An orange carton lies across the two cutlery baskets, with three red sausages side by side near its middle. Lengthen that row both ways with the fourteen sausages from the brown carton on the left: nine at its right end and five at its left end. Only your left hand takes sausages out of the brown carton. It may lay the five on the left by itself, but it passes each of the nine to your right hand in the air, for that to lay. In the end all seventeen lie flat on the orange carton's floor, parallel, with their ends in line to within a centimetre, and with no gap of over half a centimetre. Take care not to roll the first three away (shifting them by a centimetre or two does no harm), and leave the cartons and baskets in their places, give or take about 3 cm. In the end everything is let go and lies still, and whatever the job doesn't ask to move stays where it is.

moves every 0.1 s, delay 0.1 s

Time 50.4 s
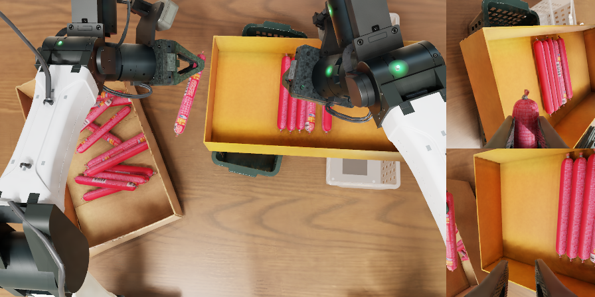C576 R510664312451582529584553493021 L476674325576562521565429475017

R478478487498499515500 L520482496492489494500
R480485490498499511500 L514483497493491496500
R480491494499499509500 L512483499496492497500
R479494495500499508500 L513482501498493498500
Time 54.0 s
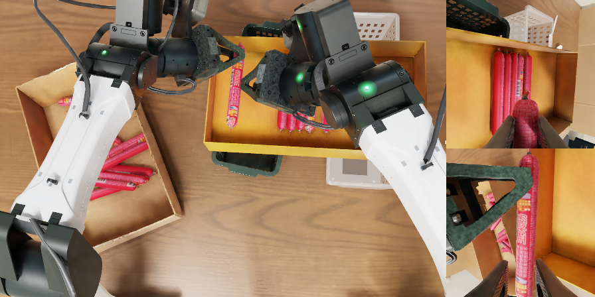C576 R495661310435571527572569493020 L492668325577558526561421498017

hold
R495506502499501500514
R492511503499501500514
R490516503498501500507
R494516500497501499500
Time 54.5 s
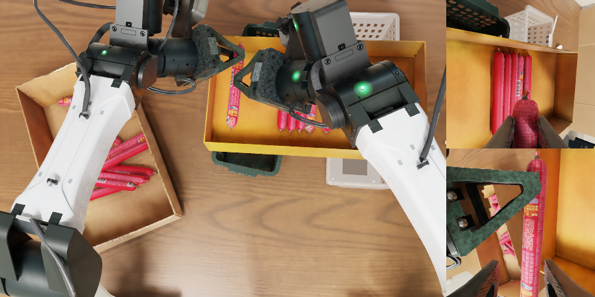C576 R493661311433569528571571494034 L492668325577558526561421498017

R497518499496502498500
R498518499496502498500
R497520499496502497500
R497523499495502497500
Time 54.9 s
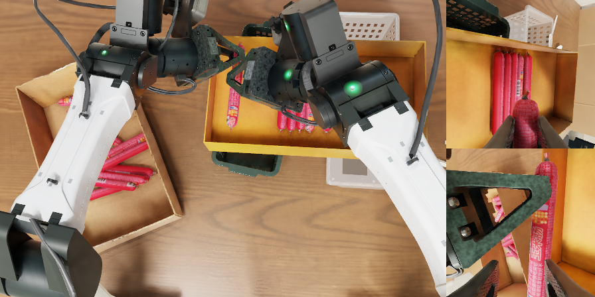C576 R491662312433568528570571493034 L492668325577558526561421498017

R498523499496501497500
R498522499496501497500
R500521498496501497500
R500520497496501497500
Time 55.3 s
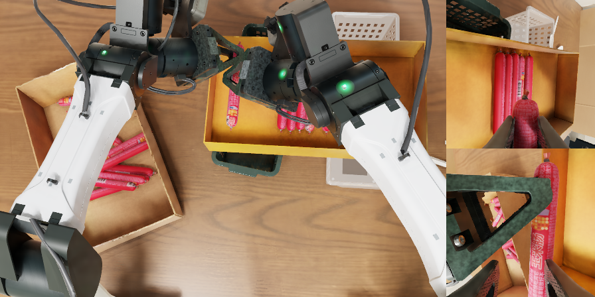C576 R489664313433568528570571493034 L492668326577559526561421498017

R500520496496501497500 L502498499
R501519496496501497500 L502498499
R501520495496500497500 L502498499
R501520495496500497500 L502498499
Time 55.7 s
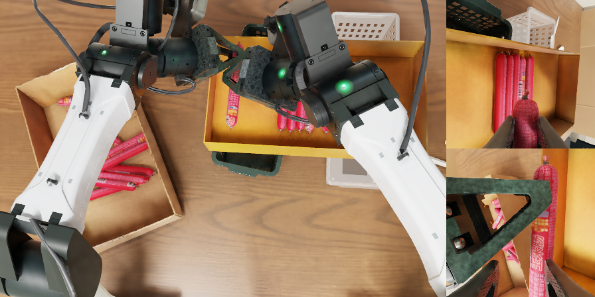C576 R489664313433568529569572492034 L492669326576559526562421498017

R501519495496500497500 L502498499
R501517495496500497500 L503497499
R501516495496500497500 L503497500
R501515495496500497500 L503497500
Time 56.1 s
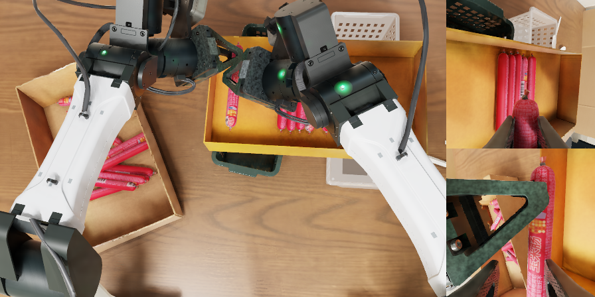C576 R489665313433568529569572492034 L491669326576560527562422498017

R500515495496500497500 L503497500
R504511493496500497500 L503497499
R509507491496500497500 L503497500
R512502490496500497500 L503497499
R516498489496500498500 L503497499
R513494494 L500500502
R508488498 L495505505502498504500
R507487498503499501500 L493506506502497505500
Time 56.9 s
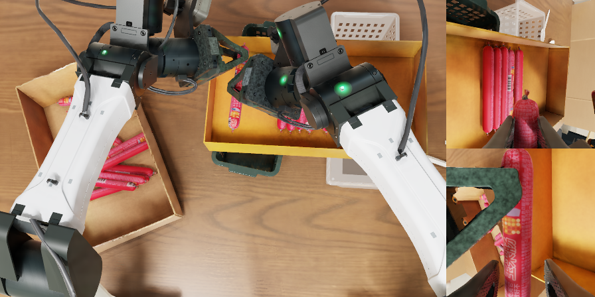C576 R491668310436572525572568487034 L494666324580555523557418497017

R507487499503499501500 L494507505502497505500
R507487499503499501500 L494507505502497504500
R507487499503499501500 L495506503501498503500
R506486500503499502500 L496506500
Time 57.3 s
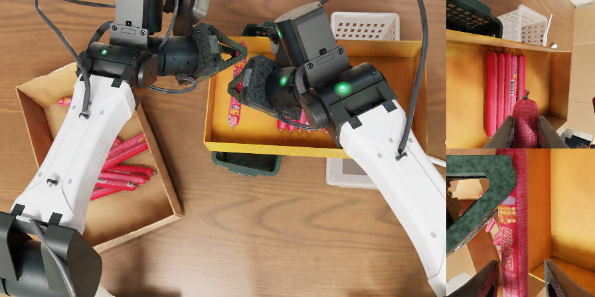C576 R491668310436573524572568488034 L493667326579556525559419497017

R505486500503500502500 L497505499
R502488499503500502500 L499504498
R500492499 L499504498
L499504497
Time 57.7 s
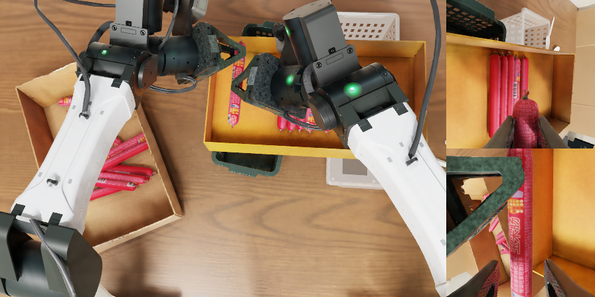C576 R492665310435571526571569490034 L493667326578557526560420497017

R500502501 L500503497
R500502501 L500503497
R500502501 L500502498
R500502501 L500501498
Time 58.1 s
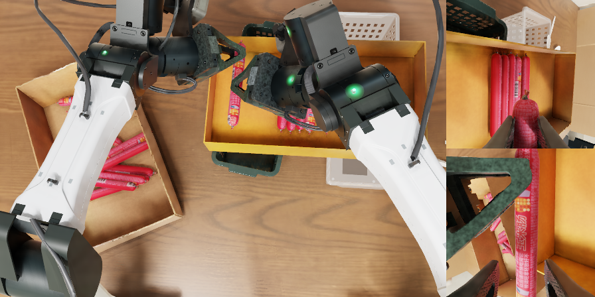C576 R492664310434571526571570490034 L493668326578557526560420497017

R500502501
R500502501
R500502501
R500502501
R500502501
R500502501
R500502500
R500502500
R500502500
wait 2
R498505501
R496509502
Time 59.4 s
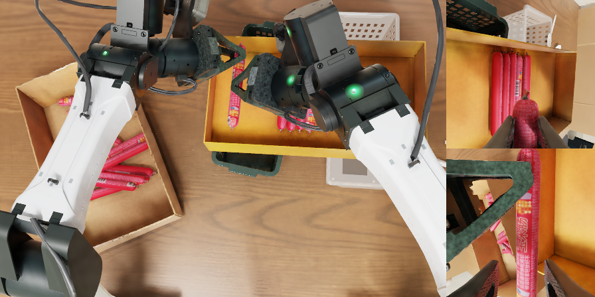C576 R492664310434571526571570490034 L493668325578558526560420497017

R494511502
R492512501
R491513501
R491515501497500498500
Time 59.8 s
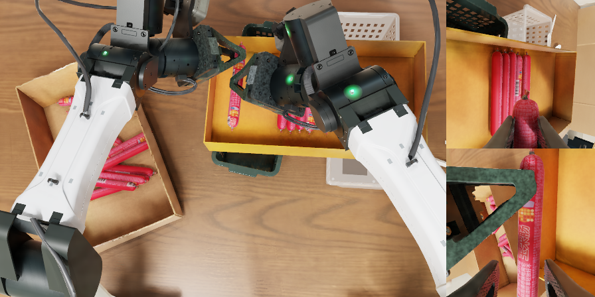C576 R492665311434569528570571492034 L493668325578558525560420497017

R491516501497500498500
R490514501
R491510500
R493508499
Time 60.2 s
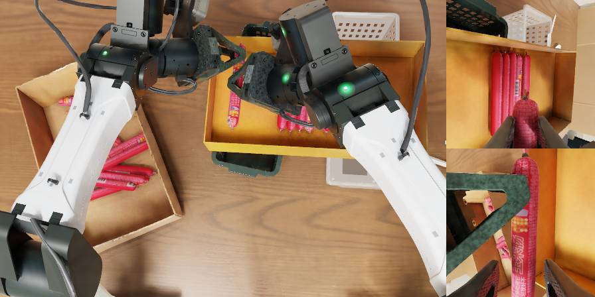C576 R491667312434570527571570491034 L493668325578558526560420497017

R494507499
R494506499
R495507499
R496506499
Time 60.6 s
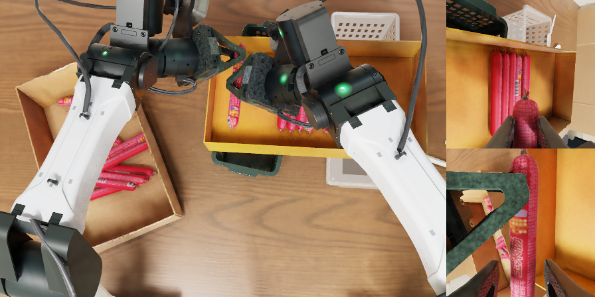C576 R490668312434570527571570491034 L493668325578557526560420497017

R498503500
hold
hold
hold
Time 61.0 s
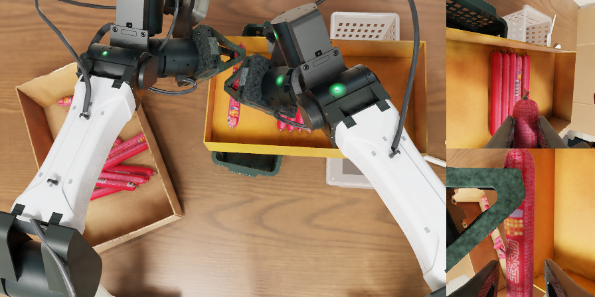C576 R489670312435571526572569490034 L493668325578557526560420497017

hold
R499499500500500500476
R499499500500500500476
R500499500500500500489
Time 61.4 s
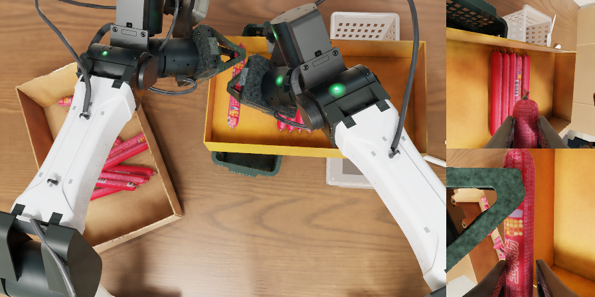C576 R489670311435571526572569490019 L493668325578557526560420497017

R500499500500500500495
R500499500500500500495
R500499501500500500495
R500499501500500500505
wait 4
L500500501500500500520
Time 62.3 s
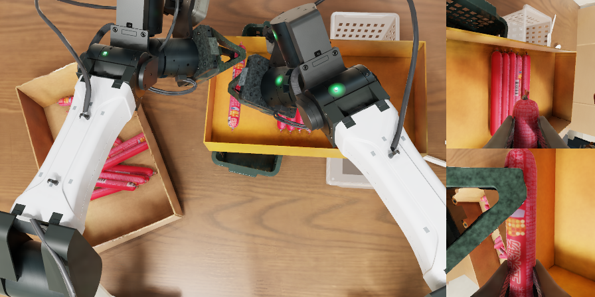C576 R489670311435571526571569490015 L493668325578558526560420497017

L500500501500500500520
L500500501500500500512
R500496500
R500495500
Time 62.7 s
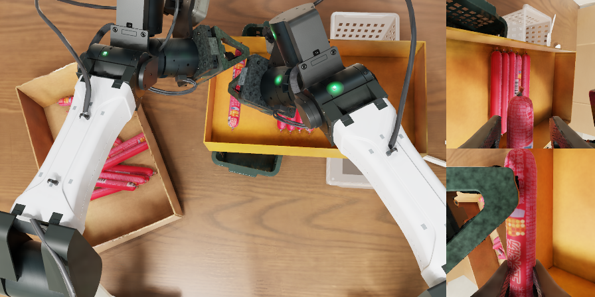C576 R489670312435572526572569489015 L493668325578557525560420497036

R500496499
R500496499 L488492496501501503500
R500497499 L476484492501503505500
R500497499 L471475496506503505500
R511488496501500498500 L465471502513507509500
R522479493502501495500 L460479499513511515500
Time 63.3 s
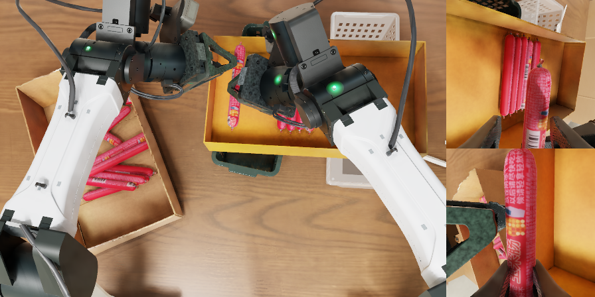C576 R489670311435572525572568489015 L486667321575563520564423502036

R518477495504500497500 L470487503513510513500
R526474500508500494500 L467499508515511515500
R536478501508500490500 L462512505511512519500
R531484503508500491500 L468514506508510516500
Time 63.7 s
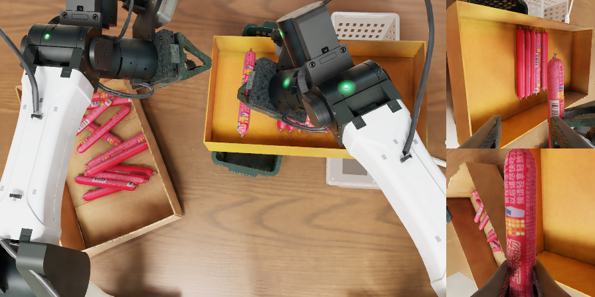C576 R495668308440577522576563486015 L476661318570569518571431490036

R533488506509499490500 L464518510509511518500
R538493504508499488500 L460524507507512520500
R532494504507499490500 L466522508506510517500
R535493506508499489500 L462522507506510518500
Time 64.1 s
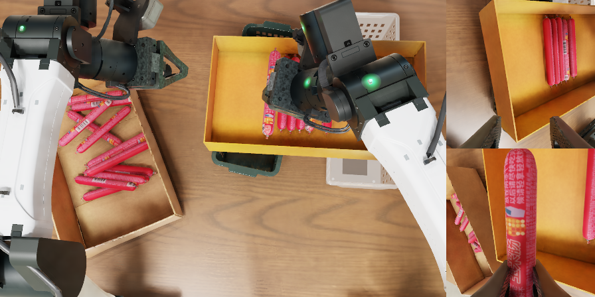C576 R504667307449583524583554487015 L466663317560578516579443478036

R538495504508498487500 L459523505506512520500
R532494503507499490500 L465521505504509516500
R535494504508499488500 L461522506505510518500
R539497502507499487500 L458523503504512520500
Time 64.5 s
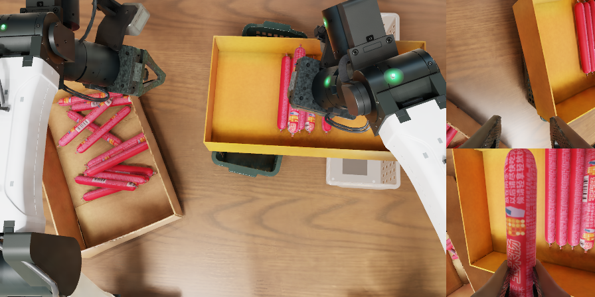C576 R514668308459587526588545488015 L457666316550585516584457467036

R533497502506499489500 L464521503502510517500
R538500501505499487500 L460523501502510518500
R541503499504499485500 L457525501503511520500
R535502499504499488500 L463523500501509517500
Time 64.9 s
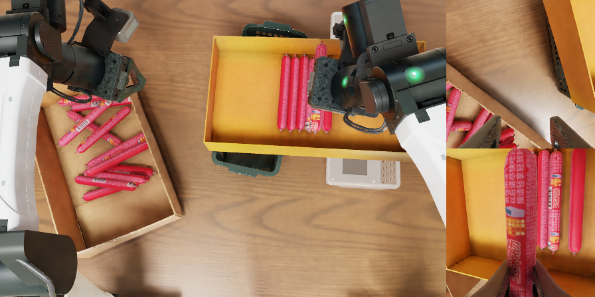C576 R523668309468590529593536490015 L447669316538591517586472457036

R538503499504499487500 L460524497501510519500
R542507496503499485500 L457523496502511520500
R536508494501499487500 L463520496501509517500
R538510495501499485500 L460515495502509519500
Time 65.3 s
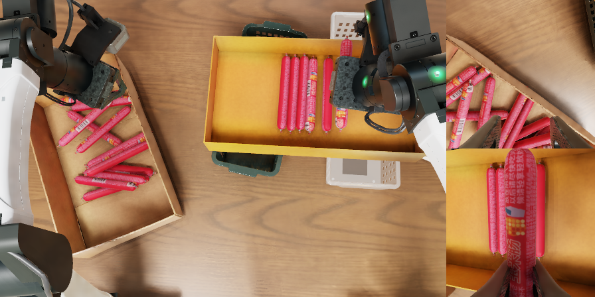C576 R533668310479592533596525491015 L437675316525595516585486449036

R541511495501499484500 L457513495504511520500
R535510495501499487500 L463511494503509517500
R521511498501500488500 L461511493502509518500
R507511501501499490500 L463511494502509518500
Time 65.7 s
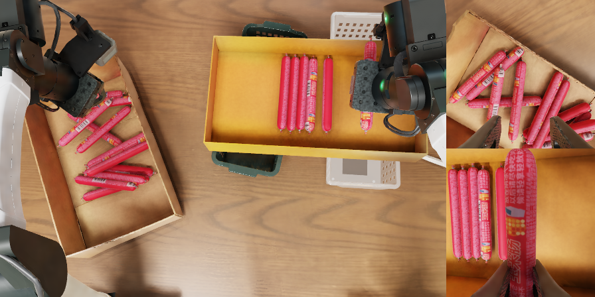C576 R542670310490594533599514491015 L427679315512597519581501441036

R501511502501500491500 L463511493501509517500
R498513501500499493500 L466510493500507515500
R497514501499500495500 L470509494500506513500
R499516501498501496500 L475508495500505510500
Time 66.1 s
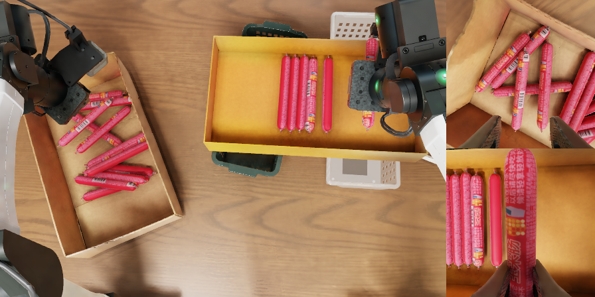C576 R542670311496593536599507492015 L418681314501598522575514435036

R499517500497501497500 L478507495500504509500
R499517500497501497500 L481506496500503508500
R498516500497501497500 L482505495500502507500
R498515501497501497500 L483505496500502506500
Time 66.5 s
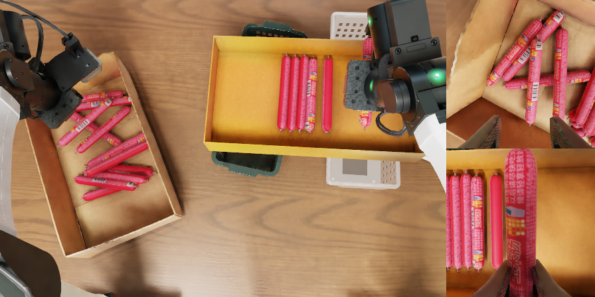C576 R541671311497593536600506492015 L414683314496597524571519432036

R498515501498501497500 L483504496500501506500
R498513502 L484505496500501506500
R499511501 L487504496499501505500
R501512500 L490503496499500504500
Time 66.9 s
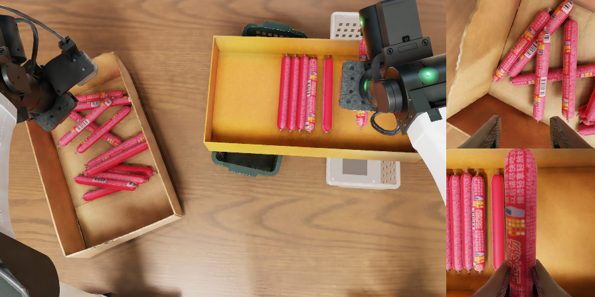C576 R540672312498593536600505492015 L411684314494597525569522431036

R501512500 L491502497499500503500
R501512500 L492502497499499503500
R501512500 L492502497499499503500
R501512498497500499500 L492502497499499503500
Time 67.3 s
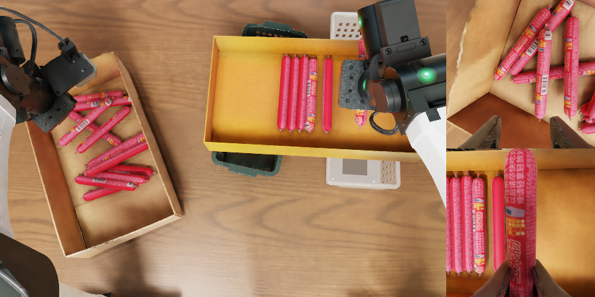C576 R540672312499593536600504492015 L410684313493597525568522430036

R501509498 L494502498
R501505498 L496502499
R501502499 L498501500
hold
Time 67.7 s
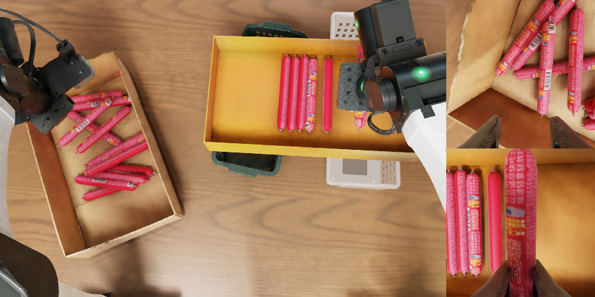C576 R540674312500594534600503492015 L409684313491597524568523430036

hold
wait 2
R496509503499500500500 L505514495497499496500
R493519506497500499500 L510527490494498493500
R490528508496501499500 L515538486491496490500
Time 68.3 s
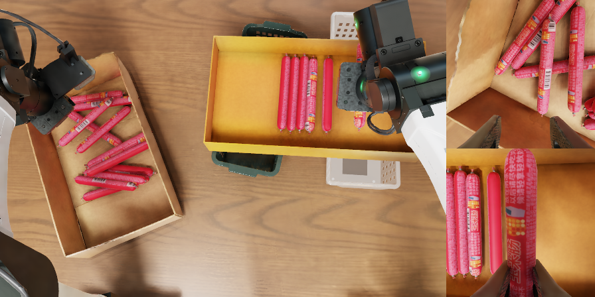C576 R540675313500594534600503492015 L409686312491597522568522430036

R492524505496501499500 L513530491493496491500
R495523503495501499500 L515535492492496489500
R497522503495501498500 L516540492491496488500
R497524504495501498500 L517546489490496487500
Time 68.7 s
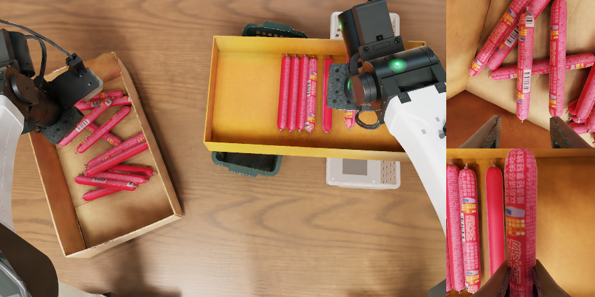C576 R538684314500596529600502492015 L411693308496599517570514430036

R496522503496501498500 L516542490491496488500
R497518503497501499500 L512535493492496491500
R497515502 L508530496493497493500
R498515501497501499500 L506527497493497494500
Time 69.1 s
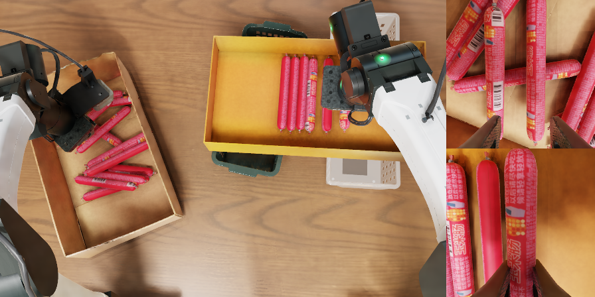C576 R537691315502597525600500491015 L414703305503600509572504431036

R499510500 L505522497494497494500
R498508500 L504520497494498495500
R498505501 L504519497495498495500
R498505501499500499500 L504520497495498495500
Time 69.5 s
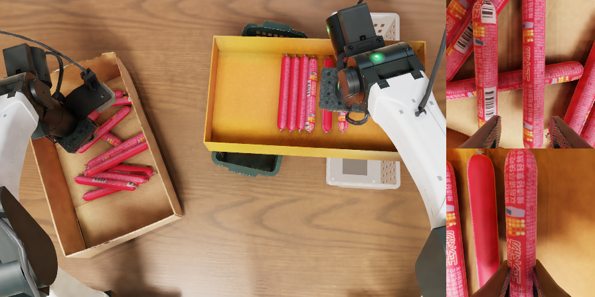C576 R537694316502597522600500491015 L414707305505600506573501432036

R498506500 L504520497495498495500
R498507500 L504521497494498495500
R498505501 L504520497495499496500
R498503501 L504516498496499496500
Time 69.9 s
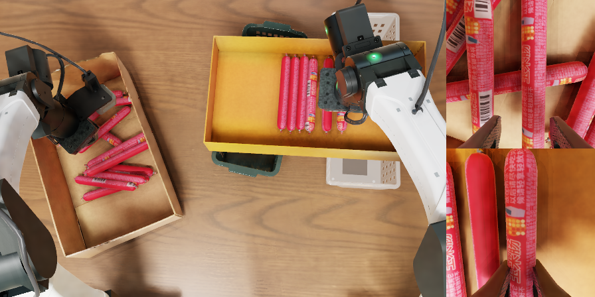C576 R537696316502598522600500491015 L414709304506600504573498432036

R498503500 L504513498497499496500
R499503500 L505512498496499496500
R499502500 L505512498496499496500
R499502500 L505512498496499496500
R499502499 L505512498497499496500
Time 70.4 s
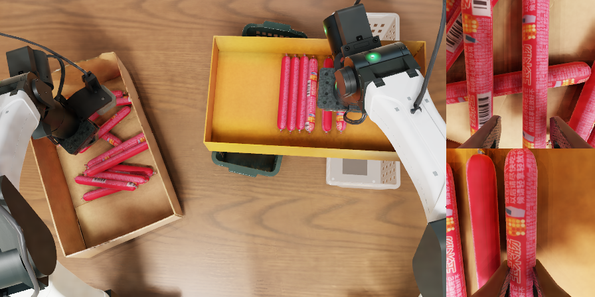C576 R537696316503598522600499491015 L413710304506600503574498432036

L504509499498499497500
L503504500
L502502500
hold
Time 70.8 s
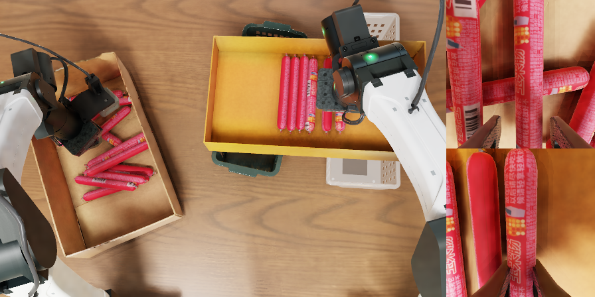C576 R537697316503598522600499491015 L414713303509600501574494433036

hold
hold
hold
R500499500500500500514 L500500500500500500474
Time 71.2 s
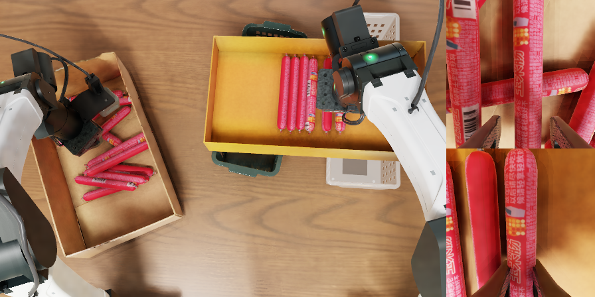C576 R537697316503598521600499491015 L415713303509600501574494433036

R500499500500500500505 L500500500500500500474
L500500500500500500488
L500500500500500500494
L500500500500500500494
